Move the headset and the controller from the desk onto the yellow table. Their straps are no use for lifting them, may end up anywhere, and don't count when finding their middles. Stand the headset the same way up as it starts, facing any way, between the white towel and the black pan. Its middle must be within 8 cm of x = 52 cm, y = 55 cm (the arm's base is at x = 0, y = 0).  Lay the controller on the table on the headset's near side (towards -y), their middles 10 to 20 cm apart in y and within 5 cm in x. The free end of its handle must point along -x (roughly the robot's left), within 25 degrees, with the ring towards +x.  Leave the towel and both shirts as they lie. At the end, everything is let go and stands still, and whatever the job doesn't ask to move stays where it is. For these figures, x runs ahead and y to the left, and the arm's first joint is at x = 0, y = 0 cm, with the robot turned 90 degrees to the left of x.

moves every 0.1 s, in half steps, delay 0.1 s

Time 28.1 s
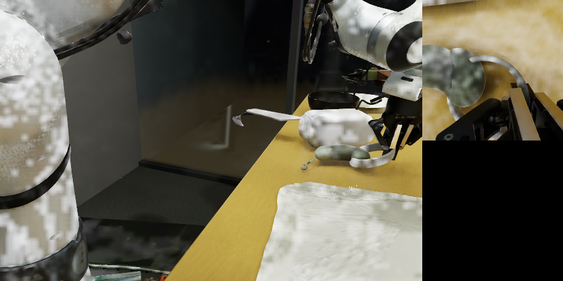C521 R603582434500598521600500500010e508470367

R495496497
R495496497
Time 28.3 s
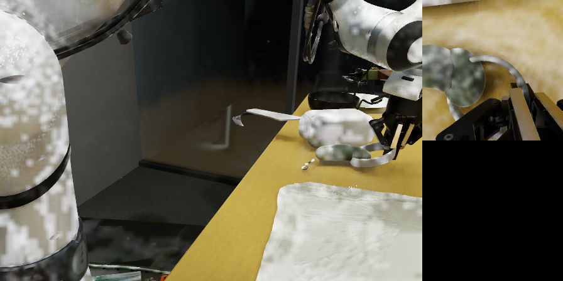C521 R604581434500598521600500500010e508470367

R495498497
R495498497
R495498497
R495498497
R495498497
R495498497
R495498497
R495498497
R495498497
R495498497
R495498497
R495498497500500502532
R496498499500500500532
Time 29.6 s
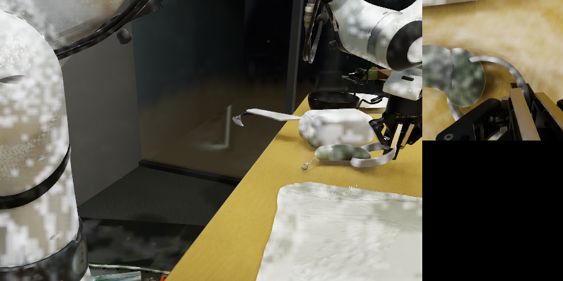C521 R604581434500598521600500499010e508470367

R498498498500500500530
R496502501500500502521
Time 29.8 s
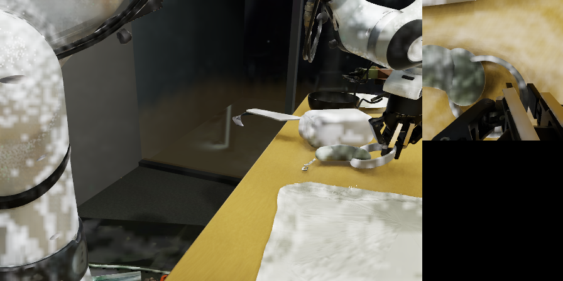C521 R603581433501598521600500499025e508469366

R498504500500500502512
R498506500
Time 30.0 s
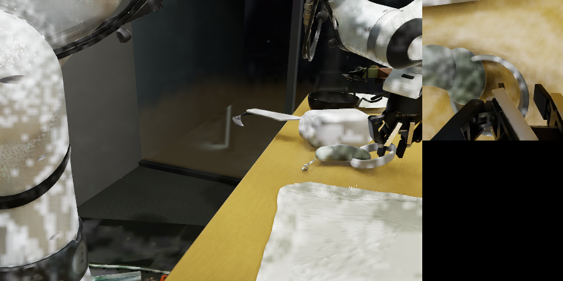C521 R603580433501598521600500499040e507469366

R498504502
R500504502
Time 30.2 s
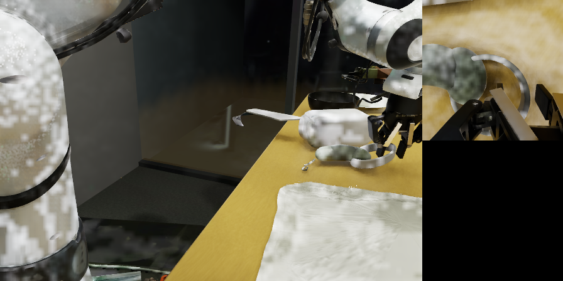C521 R603581433500598521600500499042e507469366

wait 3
R503502504
R503502504
R503502504
R503500504
R502486502
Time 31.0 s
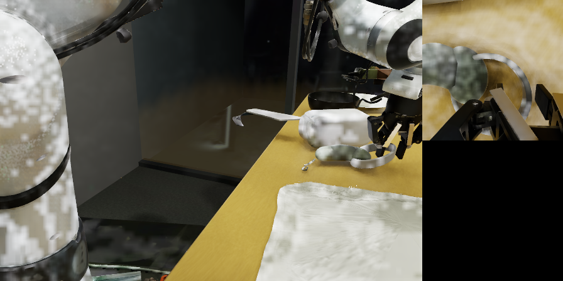C521 R603581433500598520600500499042e507469366

R504472497
R503444491
R502416486
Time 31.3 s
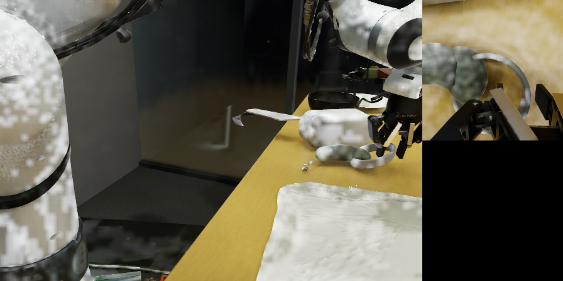C521 R603580433500598520600500499042e507469366

R494386477
R489366469
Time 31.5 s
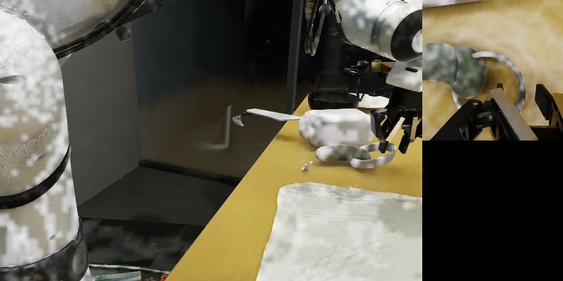C521 R604575432500598521600501499042e506467365

R478370463
R469384458
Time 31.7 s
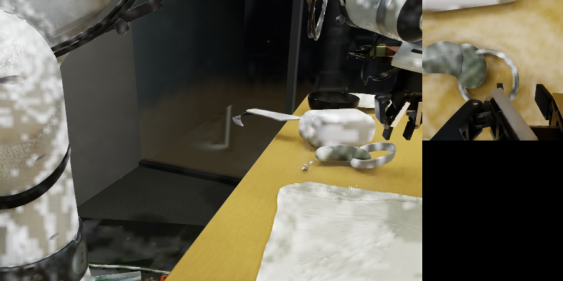C521 R604566431500598521600500499042e504463363

R466416461
R466442465
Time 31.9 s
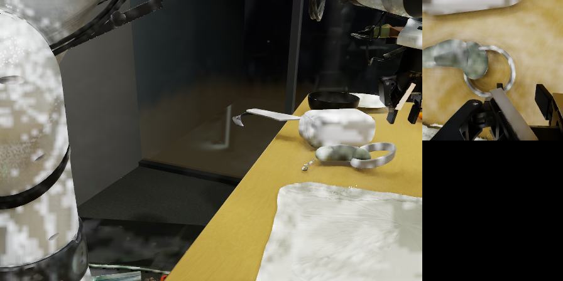C521 R603557429500598521600500499042e501459361

R472470474
R477488481
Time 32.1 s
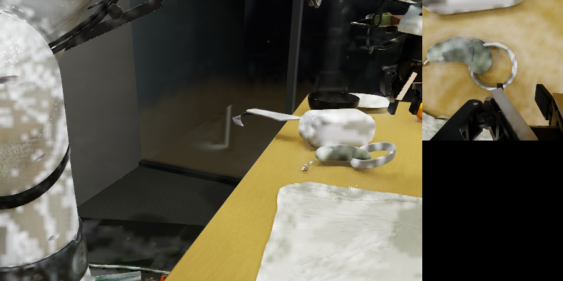C521 R602552427500598521600500499042e499456360

R483498484
R486500488
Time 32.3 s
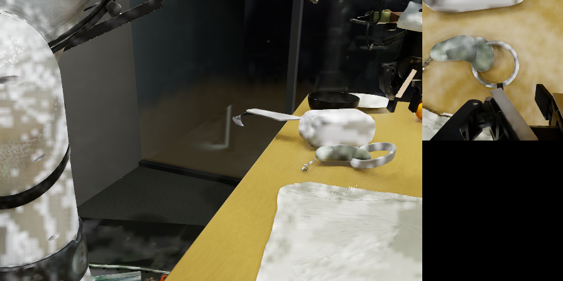C521 R601552426500598521600500499042e498455359

R488498490
R490496489
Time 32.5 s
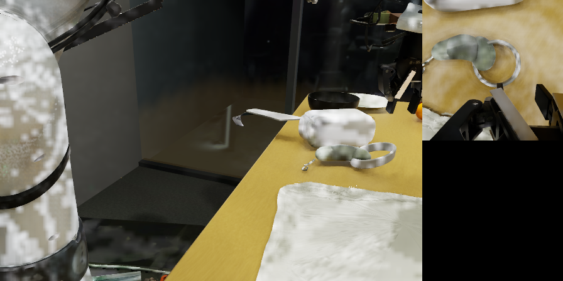C521 R600552426499598521600501499042e498455359

R493494491
R495494495
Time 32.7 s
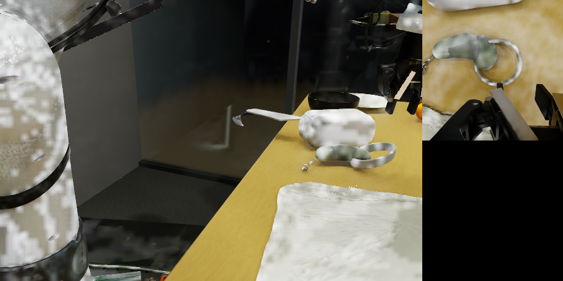C521 R600552425499598521600501499042e497455359

R498496498
hold
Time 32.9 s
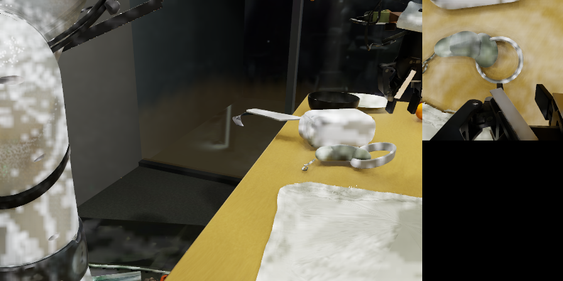C521 R599551424499598521600501499042e497454359

R501502506
R505504505
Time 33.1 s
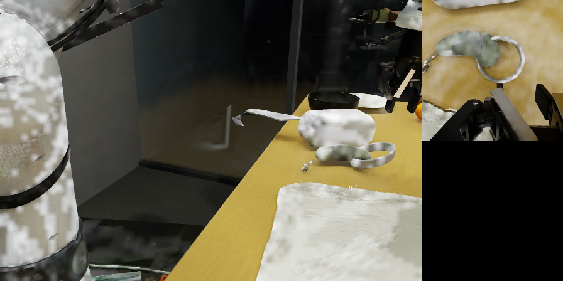C521 R598551424499598521600501500042e496453358

R507504505
R507504503
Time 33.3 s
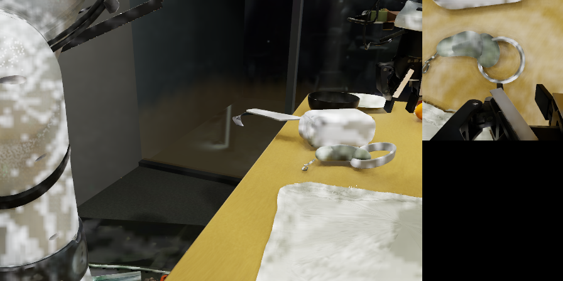C521 R598551425499598521600501500042e496453359

R506502501
R504502501
